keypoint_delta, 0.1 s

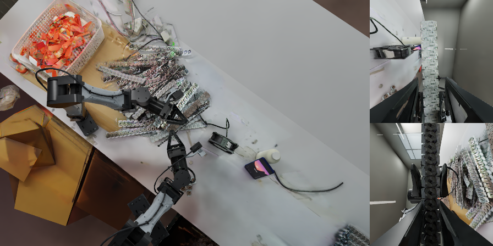R -47 1101 135, -21 2 98, -2 100 -3, 30. L -4 1102 186, 89 1 -46, 2 -100 1, 52. Camera 1323, 0 99 16, 100 0 0

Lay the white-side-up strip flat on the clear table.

R500499498499528499501468501 L499499501501496499501505500
